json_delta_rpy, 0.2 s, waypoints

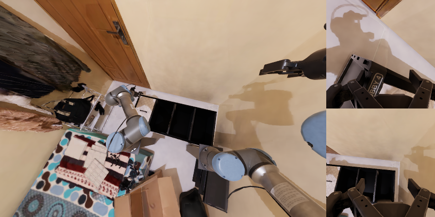R 374 -362 1275, 49 1 -87, -1 -100 -1, 88. L 665 576 313, 35 -36 -87, 34 -81 48, 88. Camera 71 -20 1598, 31 15 -94, 18 -98 -10

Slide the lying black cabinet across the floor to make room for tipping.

{"left": {"position": {"x": 5.4, "y": -1.9, "z": -0.7}, "rotation": {"roll": -0.2, "pitch": 0.0, "yaw": 0.0}}}
